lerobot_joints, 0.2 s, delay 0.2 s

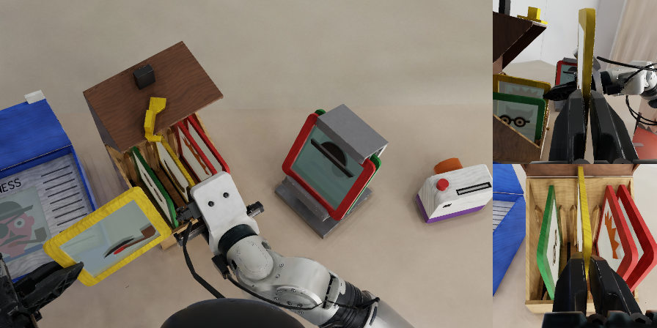R joints -48 -17 41 -18 59 46 -42, 327 85 120, 73 56 -39, 61 -79 0, 5. L joints 23 42 45 -23 -67 22 -69, 188 200 207, 60 -78 18, -80 -57 17, 5. Camera -3 -3 859, 45 3 -89, 7 -100 1
{"right_j1.pos": -48.3, "right_j2.pos": -16.9, "right_j3.pos": 40.7, "right_j4.pos": -17.9, "right_j5.pos": 58.7, "right_j6.pos": 45.5, "right_j7.pos": -41.9, "right_grip.pos": 6, "left_j1.pos": 23.2, "left_j2.pos": 42.2, "left_j3.pos": 44.7, "left_j4.pos": -23.0, "left_j5.pos": -67.4, "left_j6.pos": 21.9, "left_j7.pos": -68.9, "left_grip.pos": 6}

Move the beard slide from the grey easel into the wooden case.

{"right_j1.pos": -46.4, "right_j2.pos": -17.2, "right_j3.pos": 43.1, "right_j4.pos": -15.9, "right_j5.pos": 55.6, "right_j6.pos": 42.6, "right_j7.pos": -39.5, "right_grip.pos": 0, "left_j1.pos": 23.2, "left_j2.pos": 42.2, "left_j3.pos": 44.7, "left_j4.pos": -23.0, "left_j5.pos": -67.4, "left_j6.pos": 21.9, "left_j7.pos": -68.9, "left_grip.pos": 0}
